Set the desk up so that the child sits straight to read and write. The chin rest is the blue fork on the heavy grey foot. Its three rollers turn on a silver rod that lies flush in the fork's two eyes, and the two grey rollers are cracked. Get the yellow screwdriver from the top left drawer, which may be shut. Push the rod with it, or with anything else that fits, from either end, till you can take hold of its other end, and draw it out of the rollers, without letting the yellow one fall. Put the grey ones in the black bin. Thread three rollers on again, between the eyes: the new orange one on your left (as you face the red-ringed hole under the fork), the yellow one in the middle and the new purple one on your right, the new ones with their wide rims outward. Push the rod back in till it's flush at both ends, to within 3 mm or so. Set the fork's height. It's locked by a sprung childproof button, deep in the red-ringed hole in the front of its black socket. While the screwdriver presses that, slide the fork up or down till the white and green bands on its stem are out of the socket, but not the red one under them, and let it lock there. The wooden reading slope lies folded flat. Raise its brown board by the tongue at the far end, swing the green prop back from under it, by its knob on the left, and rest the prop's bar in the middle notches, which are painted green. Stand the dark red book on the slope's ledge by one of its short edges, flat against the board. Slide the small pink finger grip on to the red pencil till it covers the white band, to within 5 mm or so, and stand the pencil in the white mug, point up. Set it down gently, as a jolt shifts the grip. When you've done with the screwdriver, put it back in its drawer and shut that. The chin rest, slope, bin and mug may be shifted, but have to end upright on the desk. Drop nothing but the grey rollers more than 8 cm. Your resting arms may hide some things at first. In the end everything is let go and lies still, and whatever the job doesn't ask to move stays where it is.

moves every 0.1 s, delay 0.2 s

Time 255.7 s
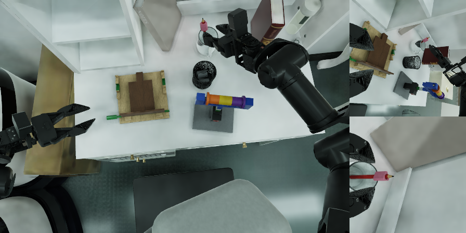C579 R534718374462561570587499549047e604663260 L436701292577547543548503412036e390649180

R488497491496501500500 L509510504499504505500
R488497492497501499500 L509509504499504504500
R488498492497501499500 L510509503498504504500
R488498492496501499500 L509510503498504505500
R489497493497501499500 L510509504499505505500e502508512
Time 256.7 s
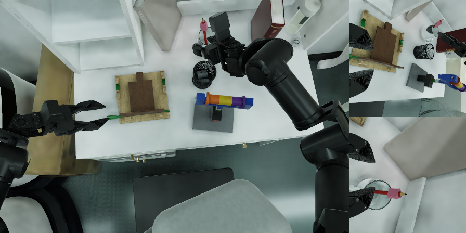C579 R524720363471573561590499544047e595665263 L445712295574560528533504406036e390651193

R488500491497501499500 L511508504498504504500
R490500492497501499500 L512507504499505503500
R489500492497501499500 L512508504499505503500
R490499492497501499500 L510509505499504504500
R488499492497501499500 L510509504499504504500
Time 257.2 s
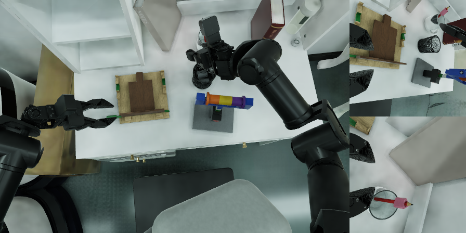C579 R520722358475578557591498542047e590667263 L450717297572567520525503403036e392656199

R489499493497501499500 L510509504499504504500
R488500492498501499500 L511509504498504504500
R490500492498501499500 L511508504498504503500
R489501490 L510508504499504503500
R493500495499500500500 L506505503500502502500
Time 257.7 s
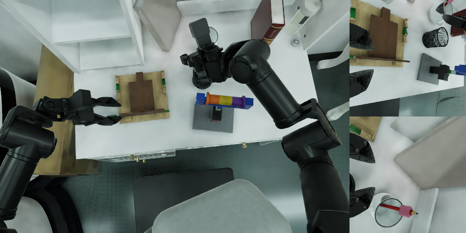C579 R515723353478582554591497541047e585667264 L455722298568572513518501402036e396660205

R494500495498500500500 L506504502499502502500
R493500495 L506506502499502503500
R492499496499501500500 L507506503499502502500
R493500495 L506506502
R493500494499500500500e500496503 L505505502500501501500
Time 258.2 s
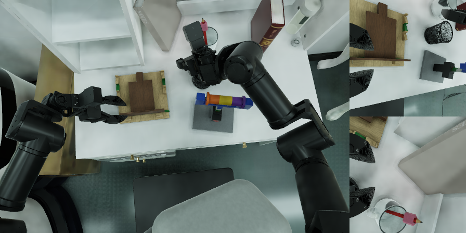C579 R512724350480583552591497541047e582668264 L458725299565575509514500401036e398663210

R494501495e502495504 L505505501
R497500498499500499500 L504504501500501501500
R497500497 L503505501
R495499497 L503504501
R495499497500500500500 L503504501
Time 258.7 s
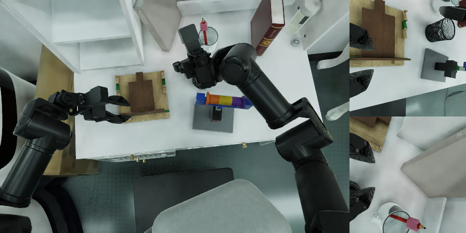C579 R509725347481584550591497541047e581668265 L461728300564576508512500401036e400664211

R495500497 L503503502
R495500497499500500500e501495503 L503503502
R496500497e502495504 L502503502
L501502501
R499499499 L501502501
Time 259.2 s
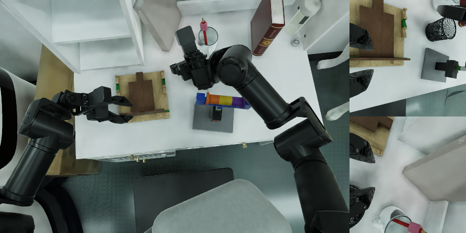C579 R507725345481585549591497541047e580667265 L462729300564576508512500401036e401666212

R498500498 L502502501
R496500498 L503503501
R496500497500501500500e501496503 L503503501
R496500497e502495504 L502503501
R498500498 L502503501
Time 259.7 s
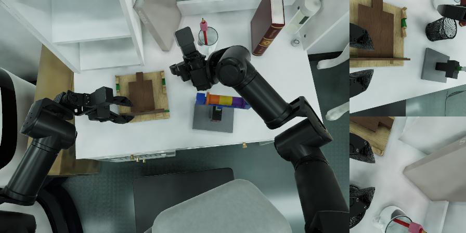C579 R506725344481585549592497540047e580667265 L463731300564576508512500401036e401666212

R498499499500500499500 L502503501
R497499499 L502502501
R497499499
hold
hold
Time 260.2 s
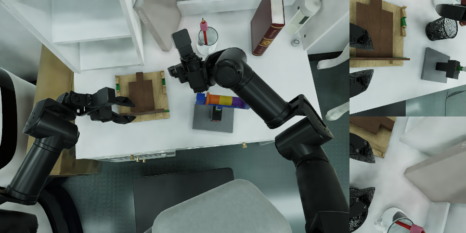C579 R505726343483585549592496540047e580666266 L464732300564576508512500401036e402667213

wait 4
L503504501
L505507501
L506507500
L506506501
L506505501
L505505500
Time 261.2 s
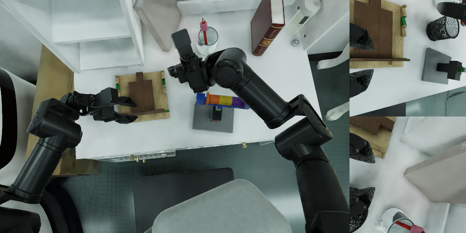C579 R505725343482585549592496540047e580666266 L466735301564576508512500401036e403668213

L504504500
L504504500
L504504500
L503504500
L503503500
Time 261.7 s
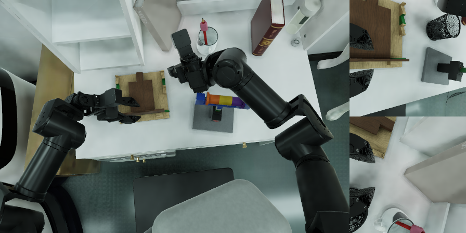C579 R505725343482585549592496540047e580666266 L468737301564576508512500401036e405670214

L503503500
L503503500
L502502500
L502501500
L502502501
